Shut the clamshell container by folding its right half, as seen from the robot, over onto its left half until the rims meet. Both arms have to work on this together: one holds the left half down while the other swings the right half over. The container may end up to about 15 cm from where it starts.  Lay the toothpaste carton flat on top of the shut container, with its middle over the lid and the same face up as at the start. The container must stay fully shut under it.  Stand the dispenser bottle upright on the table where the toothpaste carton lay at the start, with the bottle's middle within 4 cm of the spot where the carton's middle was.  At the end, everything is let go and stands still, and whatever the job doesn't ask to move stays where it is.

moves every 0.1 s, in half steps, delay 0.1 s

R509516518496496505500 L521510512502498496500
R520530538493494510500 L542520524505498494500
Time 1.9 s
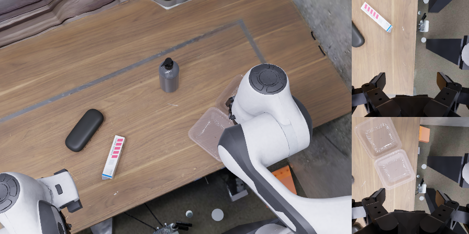C572 R544744318501600497542497409085e593655215 L430744267502600499545498411085e478656161

R532552563487490518493 L583540545508496488491
R541570583483486523493 L616558563509494485491
R545580594479486526491 L640574574511492481488
R544584600477484525500 L651582579512490479494
R542584603478484523492 L650586581510490478490
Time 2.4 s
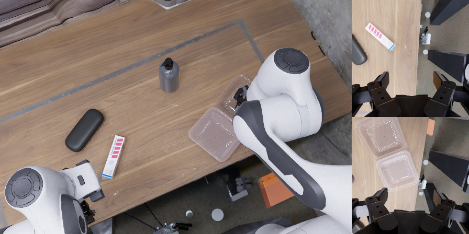C572 R552754330488599489549496413074e590652228 L449751278511599506546501411070e475655164

R539582606478484523500 L648586580510490478494
R538582608480482524493 L646584579511490476490
R537584610480482524500 L646584581511488476494
R538584608480482524494 L646584581510488478490
R540584604478480523500 L646586581510488478494
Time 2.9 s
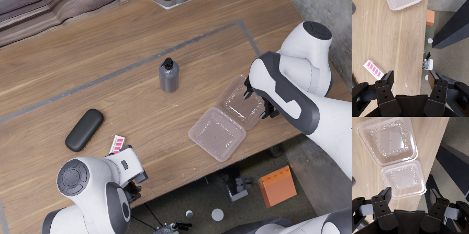C572 R560767347473594478557496418065e582651256 L477764292525595517550502413056e470651178

R541584603476480522493 L647586583508490477490
R543584602476480522500 L647584588508490477494
R547584603476480524493 L647586592510494478490
R549584604475480526500 L645588596511494481494
R548586606477480527492 L641594601511494481490
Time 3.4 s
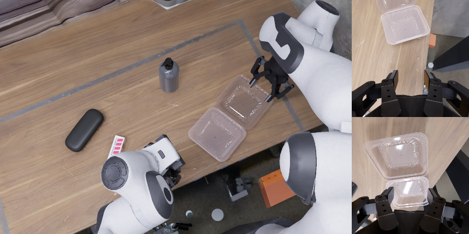C572 R569780363464586464565495424054e574662286 L504776306537589526556501417040e470650202

R545586607476480528500 L637600603511494481494
R542586605478480529493 L619604604510494483491
R542586605478480529500 L605606602511494485495
R537580596478482527494 L581596592510494487494
R534572588481484527500 L563586582509496491500
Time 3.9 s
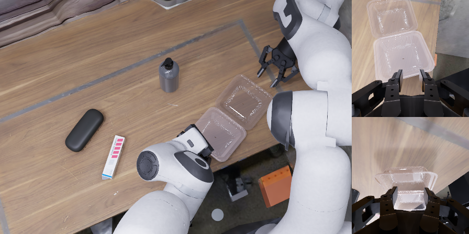C572 R578794379456575450573497431045e577684311 L526790320547582533559499419028e477658228

R523556568486486520500 L543566564507496494500
R515540553491488515500 L528548548505498498500
R506522536493492510500 L517530530
R498508523496494509500 L509518518
R494500513497496507500 L505510509
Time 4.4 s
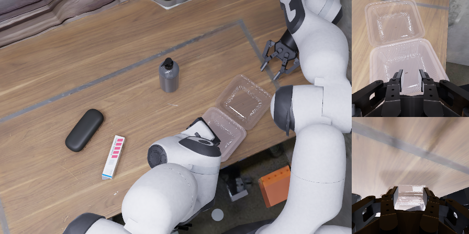C572 R582802388454569444576499436044e584704321 L532798328550579536560499420026e479666240

R495498506497498505500 L502508505
R497498503497500505500 L503508503
R497500501497500505500 L503508503
R496500498496500505500 L502510501
R496500498496500505500 L502510501
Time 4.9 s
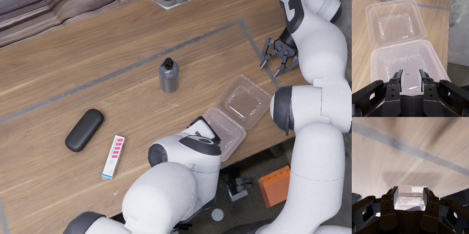C572 R581801389454569444577499436044e584706322 L532798329550579536560499420026e479666241

R496502498496500505500 L502510501
R496502498496500505500 L502510501
R497502497496500505500 L502510501
R497502497496500505500 L502510501
R497502497496500505500 L504510502
R497502497496500505500 L503508503
R496502498496500505500 L501504503
R496502498496500505500 L498502504
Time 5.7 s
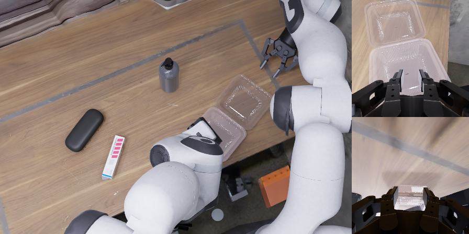C572 R581801389454568443577499437044e584707322 L532799328549579536560500420026e479667241

hold
hold
hold
hold
hold
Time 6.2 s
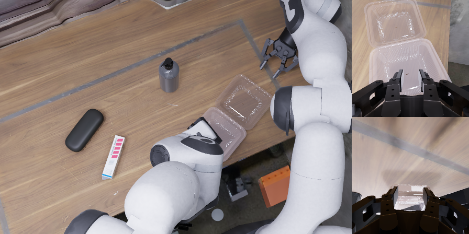C572 R581801389453567442577499437044e585708322 L532799328549579536560500420026e480667242

hold
hold
hold
hold
hold
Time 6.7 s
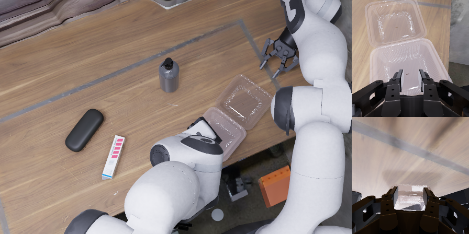C572 R581802389453567442577499436044e585709323 L532799329549579536560500420026e480668243

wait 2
R494508495 L504528506
R488518492 L509556513
R483530485 L512572517
R481542480 L516580518
R479548475 L516566518
R477550474 L514550517
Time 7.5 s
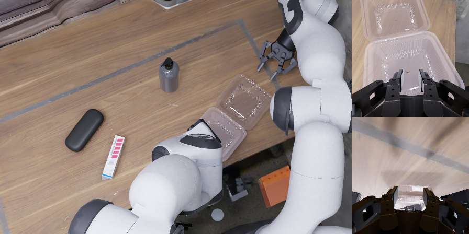C572 R579805387452565441577499436044e584709323 L533810330548580536560500420026e481673248

R476544471 L511534514
R477538469507498499500 L510522511
R476526467507498499500 L508516506
R476516462507498499500 L509516504
R471504458508498502500 L508520502
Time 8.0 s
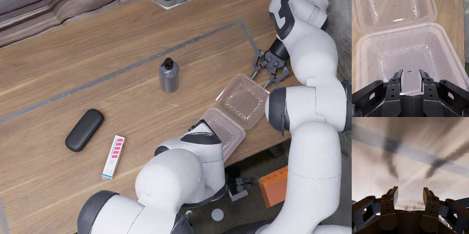C572 R574813382453565440577497436044e581708322 L533814332548580537560501420026e483678252

R469496453508498502500 L506528501
R466492449509498500500 L507534499
R467490447509498500500 L505538498
R477468459509498500500 L504538495
R489446471509498500500 L503538495
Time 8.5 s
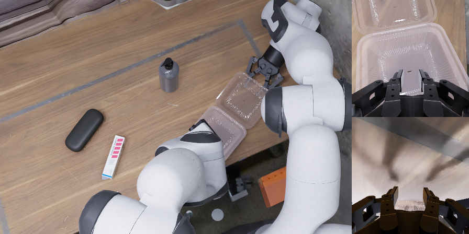C572 R568813376453565440577497436044e578701320 L534814333548579538561502421026e484678252

R492422474509500500500 L502538492
R494406471509500500500 L502538492
R494412466507498499500 L502538492
R484412453 L502538492
R478412439 L502538492
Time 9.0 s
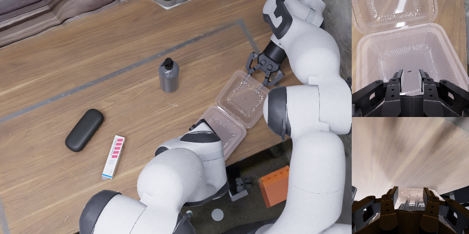C572 R566799376451566443576501435044e576691315 L534814333548579538561502421026e484678252

R475416431 L502538492
R467420419 L502538492
R462426410 L502538492
R460432405 L502538492
R457446398503498495500 L502538492
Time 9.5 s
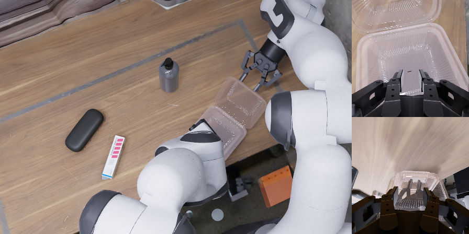C572 R558786368451565442577501436044e574679307 L534814333548579538561502421026e484678252

R454458395505498494500 L502538492
R460474405508498493500 L502538492
R460490405510498489500 L502536492
R458500406512498488500 L502536492
R461512409512498488500 L502530492
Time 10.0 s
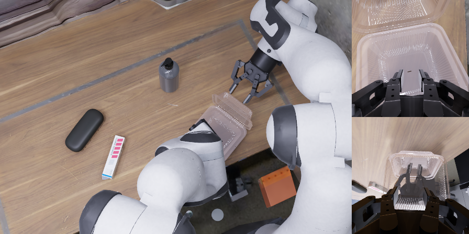C572 R549780355452566442577500436044e571668296 L534814333548579538561502421026e484678252

R463518412514498489500 L502526492
R474520424515498487500 L502520492
R482518434517498488500 L502514492
R489514447517498488500 L491488481
R494510455517498488500 L484462468
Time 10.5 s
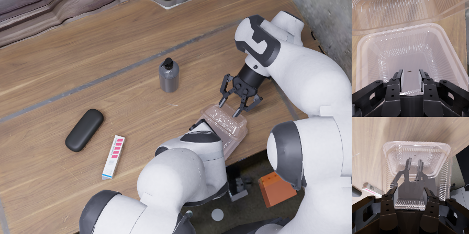C572 R541783346455570445577499436044e569662288 L534814333548579538561502421026e484677251

R501506461514498489500 L476442460
R499508460517498488500 L463424446
R497512459520498485500 L456410433
R496514456520496485500 L456414429
R492516450523496480500 L449426415
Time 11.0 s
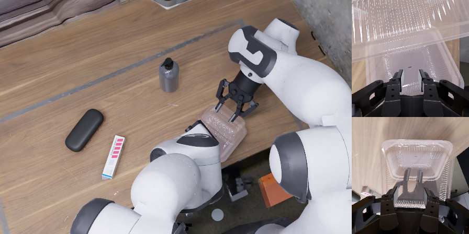C572 R539785343458576450576500435044e569659282 L529806328547579538560503420026e481671245

R490520449526496477500 L444440406496502494500
R489522447530496474500 L441450398496502494500
R496514452524496480500 L457462416496502494500
R496516452526496481500 L450468422495502496500
R500520453529496480500 L442472425495502497500
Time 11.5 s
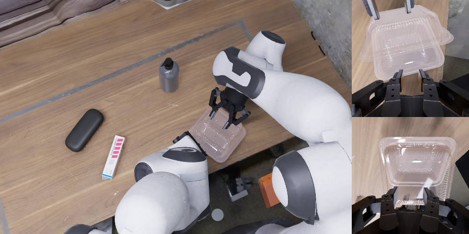C572 R534788338467585459576499435044e569655275 L519800317546580538561502421026e477662234

R500526453533496476500 L430476423494502499500
R502520457526494481500 L444478436495502497500
R500520458526494481500 L436478444491502500500
R502520463526494481500 L431476448490502502500
R504524467526496481500 L427476453488502503500
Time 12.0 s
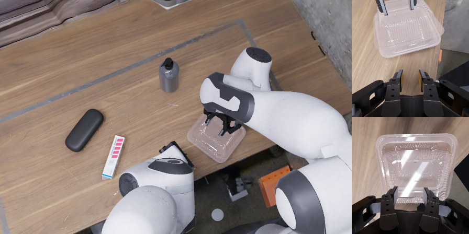C572 R532793335477593471576499435044e568653269 L507799309543583535560503420026e473657228

R506518468523496484500 L442478458490500502500
R507512470519494487500 L450480461489500504500
R510506474516494490500 L459482465488500503500
R510502478515494492500 L463484470488500503500
R511500481515494492500 L464486472489500504500
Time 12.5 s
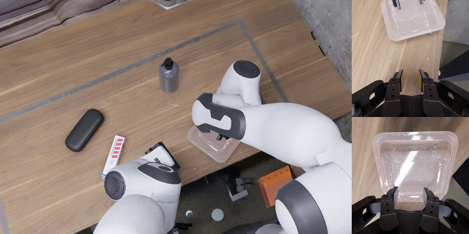C572 R531797332484596478576498435044e567653267 L497797307539587531560502420026e471655223

R511500481514494493500 L471488471490498502500
R511502481511494494500 L476488471490498502500
R511506481511494496500 L480488473489498504500
R511508481508494497500 L479488475489500504500
R511512481508494497500 L482490476492500503500
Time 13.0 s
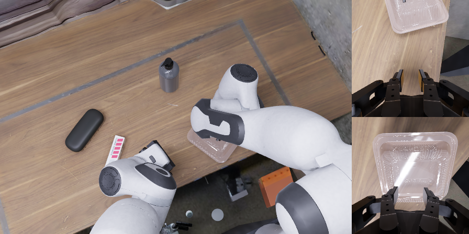C572 R531797332485597481576499435044e567652267 L493796307536589529560502420026e470654221

R511518481508494497500 L487492476493498501500
R511518481508494497500 L492494474494498499500
R511516481508494497500 L495494473494498499500
R511516481506496496500 L496494476
R511516481506496496500 L496492476
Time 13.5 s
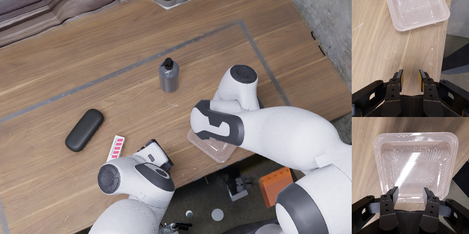C572 R531797332485597481576499435044e567652267 L491796307535589528560502420026e470654221

R511516481506496496500 L496492476
R511516481506494496500 L496492476
R511516481506494496500 L496492476
R511516481506494496500 L496494476
R511516481506494496500 L496494476
R511516481506494496500 L496494476
R511516481506494496500 L496494476
R511516481506494496500 L496494476
R511516481506494496500 L497492479
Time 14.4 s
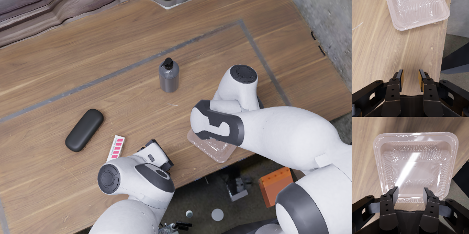C572 R531797332485597481576499435044e567652267 L491796306534590527560501420026e470654220

R511516481506494496500 L499492484
R511516481506494496500 L502494490
R511516481506494496500 L504496495
R511516481506494496500 L505500498
R511516481506494496500 L505500498
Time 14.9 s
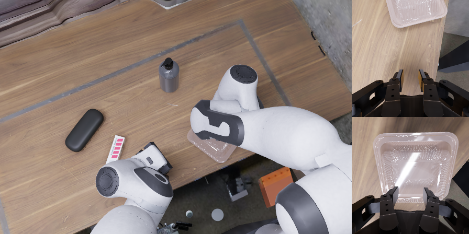C572 R531797332485597481576499435044e567652267 L490795304534590527560501420026e470653218

R511516481506494496500 L505500498
R511516481506494496500 L505500498
R511516481506494496500 L504500500
R511516481506494496500 L504500500
R511516481506494496500 L504500500
R511516481506494496500
R511516481506494496500
R511490481509494495500 L480502506494490504505
R513462482509494495500 L457504513488480508505
R527420499512494492500 L418508524478464514515
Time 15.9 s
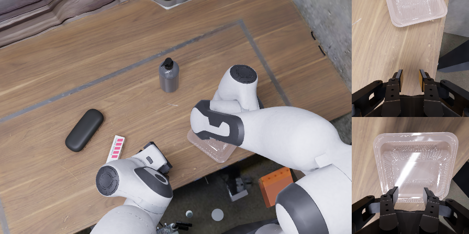C572 R531797333486597482576499435044e569652265 L489795304533591525563499422032e469653218

R541382517515494492500 L393512532475454517511
R540398510511496494500 L410512527480462515508
R565404541511496494509 L404516531479458517510
R587418565510496492509 L401522533475454517511
R607426592510496489514 L391524540471448520518
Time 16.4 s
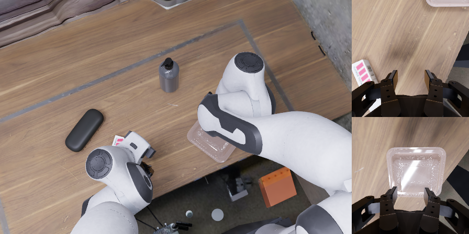C572 R537780341490599489576501435053e575650257 L471795307517597517581496441053e466653219

R615430608510496489507 L385526548468444521510
R614432615510492489512 L399524552474450519514
R611436618510490489507 L414526553476456518506
R602444613508488488510 L443524546483468514507
R594452607506488487505 L462524540487478509500
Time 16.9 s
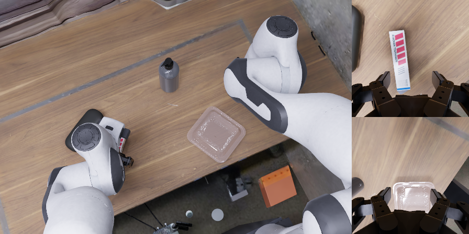C572 R557765363494600497574503433069e577650259 L451797311503600503595498469070e463655225

R578464589503488488507 L482520534493488506500
R564472576503488488500 L494516528496494505500
R546484552501488489500 L498512523
R535492534500488491500 L502510521
R522500515499490493500 L502510521
